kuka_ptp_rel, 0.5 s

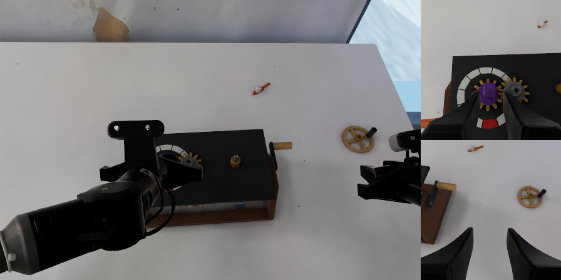R joints -25 52 -35 35 50 -56, 237 -313 197, 65 14 -75, 20 -98 0, 39. L joints -61 78 -50 48 47 -88, 261 79 186, 68 -9 -73, -5 -100 8, 27. Camera 2 4 683, 52 -3 -85, -2 -100 2

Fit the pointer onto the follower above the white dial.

R: PTP_REL {A1 13.51, A2 21.90, A3 -19.59, A4 -18.83, A5 -2.02, A6 31.99}
R: GRIP(40.0)
L: PTP_REL {A1 18.70, A2 -7.63, A3 3.51, A4 -18.19, A5 0.59, A6 31.19}
L: GRIP(40.5)
